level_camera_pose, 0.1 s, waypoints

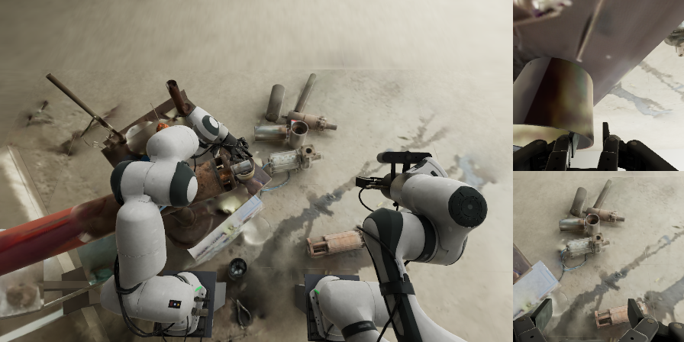R 364 712 287, 1 86 50, 100 1 -3, 89. L -54 1052 545, 66 70 -26, 34 2 94, 32. Camera 1121, -1 91 41, 100 2 0
R591678322501586550600501497089 L486763386566570474534502594032

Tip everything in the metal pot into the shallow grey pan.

L486763386567570474536500593000
